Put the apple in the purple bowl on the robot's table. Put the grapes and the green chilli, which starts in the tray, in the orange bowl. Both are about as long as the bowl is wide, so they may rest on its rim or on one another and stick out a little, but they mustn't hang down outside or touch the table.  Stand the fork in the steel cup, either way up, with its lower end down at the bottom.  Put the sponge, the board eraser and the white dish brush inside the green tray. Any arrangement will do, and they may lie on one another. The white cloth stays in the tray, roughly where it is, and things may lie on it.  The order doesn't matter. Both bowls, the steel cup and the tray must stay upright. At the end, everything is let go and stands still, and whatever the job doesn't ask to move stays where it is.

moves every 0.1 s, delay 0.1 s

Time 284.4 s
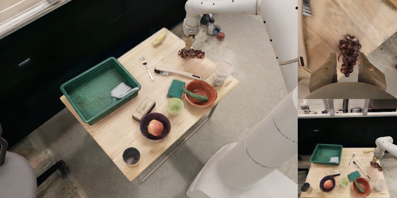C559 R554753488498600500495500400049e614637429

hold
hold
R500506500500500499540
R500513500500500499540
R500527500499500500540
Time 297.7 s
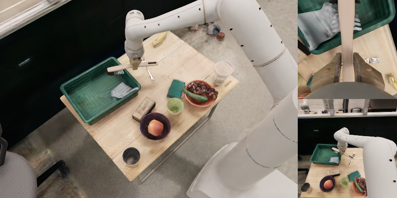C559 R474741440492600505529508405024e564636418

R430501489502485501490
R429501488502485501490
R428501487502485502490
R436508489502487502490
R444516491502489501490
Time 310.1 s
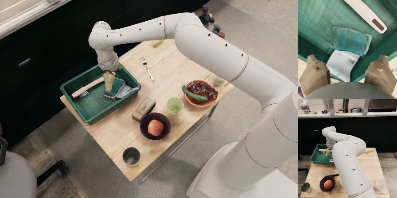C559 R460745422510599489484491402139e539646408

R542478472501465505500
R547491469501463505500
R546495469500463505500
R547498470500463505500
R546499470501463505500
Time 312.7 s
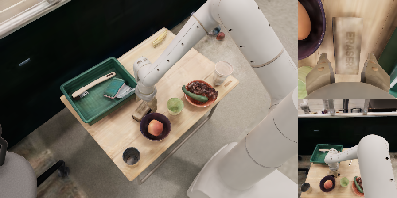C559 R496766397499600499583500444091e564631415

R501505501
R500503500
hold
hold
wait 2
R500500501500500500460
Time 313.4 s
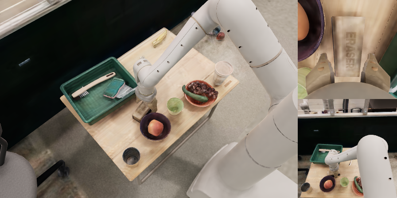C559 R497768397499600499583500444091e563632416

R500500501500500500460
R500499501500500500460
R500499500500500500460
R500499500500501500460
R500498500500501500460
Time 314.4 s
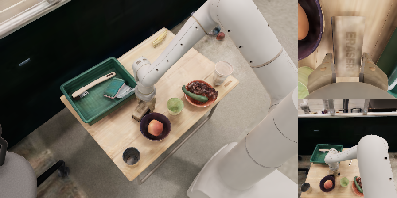C559 R495764398499600498582500443068e565630415

R499480503
R499476502
R499475500
R499484500
R499494499
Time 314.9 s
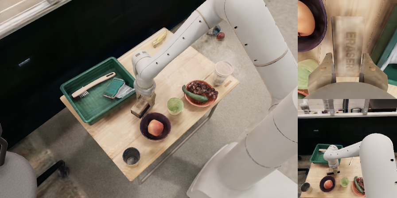C559 R495755399499600499582500443068e568626414

hold
hold
R501492499
R501484499
R492467501
R483454501500502500490
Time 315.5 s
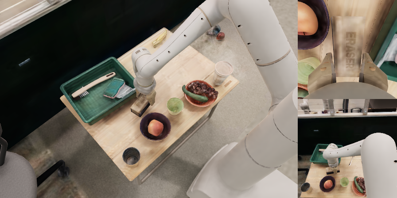C559 R494746399500600498582499443068e567623412

R462450501500505501490
R449454502500507501490
R436471503500509501490
R429487504500510500490
R428512503500510499490
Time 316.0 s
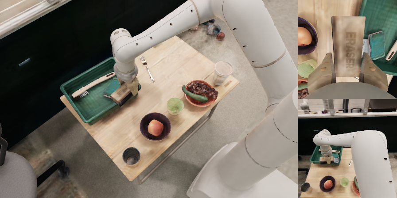C559 R465731401499600498573499431068e553627405

R427526504500511500490
R436540504500510500490
R442546503500509500490
R461549503500506499490
R475548501501504499490
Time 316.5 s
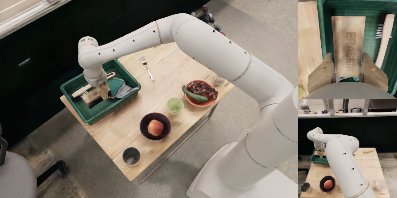C559 R438749402499600498562499422068e530645399

R489539502
R496532500
R500522501
R500517500e500512503
R500512500e500510503
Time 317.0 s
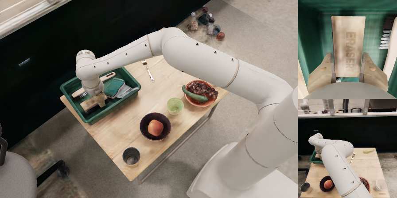C559 R435763403499600500561500421068e523657397

R501510499
R500504500
hold
hold
hold
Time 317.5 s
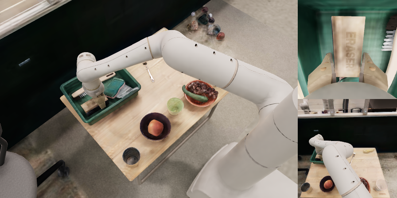C559 R436765403500600499561500421068e523659397

R500500500500500501524
R500500500500500501524
R501499500500500500520
hold
R500491500
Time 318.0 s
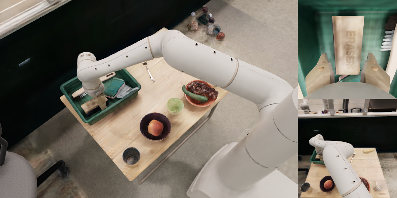C559 R436765403499600499561500421090e524657398

R500482500
R505465505501496500500
R512453509503493499500
R524456521507488498500
R533467529510482498500
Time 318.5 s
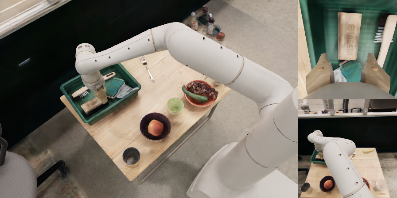C559 R440749407500600504569503428090e530647399

R546484538512477497500
R550493542514473496500
R554499544515472495500
R553499543515473496500
R555499544514473496500
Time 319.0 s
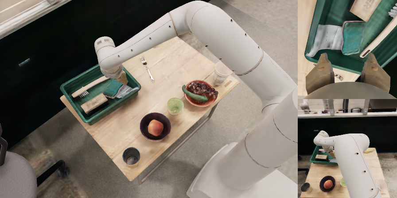C559 R464744428499596530595511470090e548631406

R555500543514472496500
R554500543515472496500
R555500543515472496500
R549511538513476496500
R544523533511480496500
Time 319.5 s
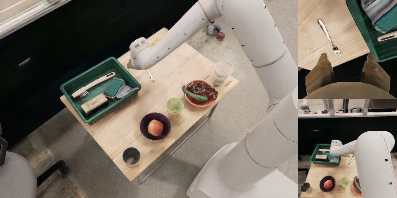C559 R490745450484585550598506521090e567622412

R531527521507486497500e517509513
R524525515504491498500e511511512
R510514505501495499500
R505506501
hold
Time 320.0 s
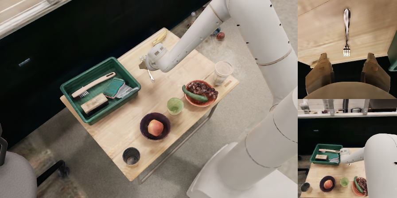C559 R499754457479582553593501536090e574624416

hold
hold
R501510500500500500460
R501519500500500500460
R501530500500500500460
R500534501500500500479
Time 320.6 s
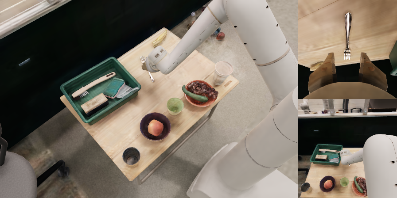C559 R499762457479582554593501536042e571628418

R500530500500500499491
R499521500
R499513500
R500510500
R499505501
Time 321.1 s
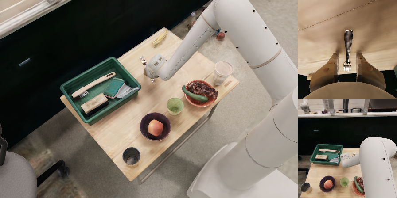C559 R499771457479582553593500536037e567634420

R499501501
hold
hold
hold
R500502500500500500463
R500503500500500500463
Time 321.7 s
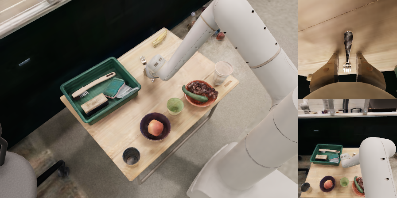C559 R499771457479582554593500536024e567635420

R500503499500500500477
R499502499500500501494
R500501499500500500494
R500502498499500500494
R501502498
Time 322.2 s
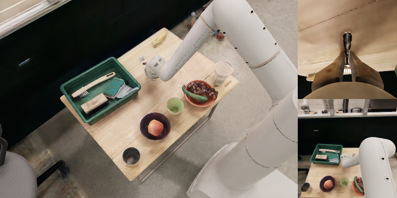C559 R499771457479581554593500536007e567635420

R501501498
R500496498
R500490498
R500478500
R499469501
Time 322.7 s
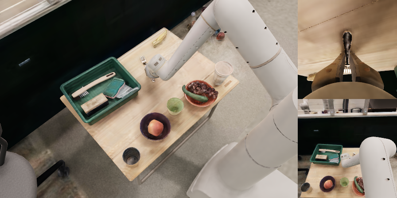C559 R499768457479582553593500536007e568633419

R499470501
R499475501
R500486501
R500494501
hold
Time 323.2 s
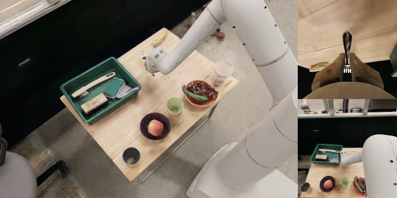C559 R499759457479582553593501536007e572626417

hold
hold
hold
R500498501
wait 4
R499491493498500499494
R498483485497501499494
R493464470493502499494
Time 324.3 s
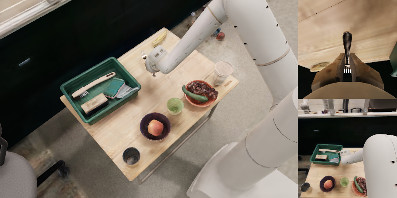C559 R499755455480583552594501535007e574622415

R492452456489502498494
R487440445487503499494
R487440437484504498494
R485442433483504498494
R485445434484504499494
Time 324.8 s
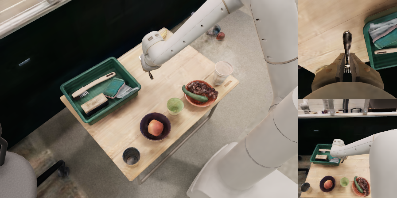C559 R496727422489596526596504527007e580609406

R486463433484504498494
R486478433483504498494
R487491432483504497494
R488497433483504497494
R488500432483504497494
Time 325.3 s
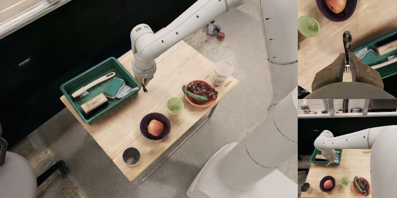C559 R491719391495600500598505518007e579607403

R489500433483504497494
R489500431483504497494
R488500431483504497494
R488500431482504497494e479520505
R489500432482504498494e479522506
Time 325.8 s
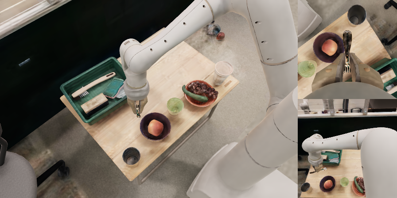C559 R486719357499595470600503509007e569613404

R489500432482505497494
R489499433483505497494
R490508439485504497494
R492517447486503497494
R496533463490502498494
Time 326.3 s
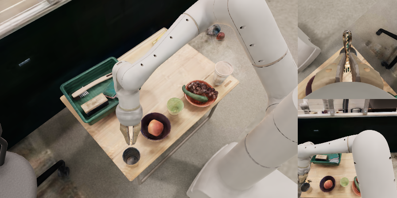C559 R481722326500583444600500500007e558624406

R498543475494501499494
R501542488
R501536496e486525505
R500526500e492519505
R499518499
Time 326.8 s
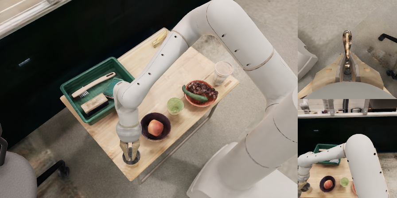C559 R481740320501580440600499500007e549636407

R498511499
R498510500
R499506500
R499503500
hold
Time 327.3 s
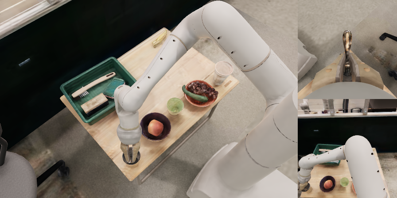C559 R481743320500580440600499500007e548639408

hold
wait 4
R499499500500500500524
R499499500500500500524
R500498500500500500518
hold
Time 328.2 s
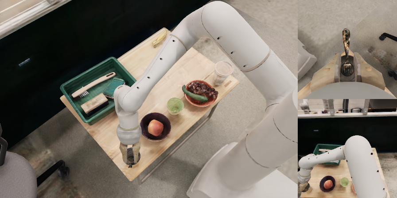C559 R480743320500580440600499499029e548638408

R500493504
R501488507
R499474515
R499462521
R498455525
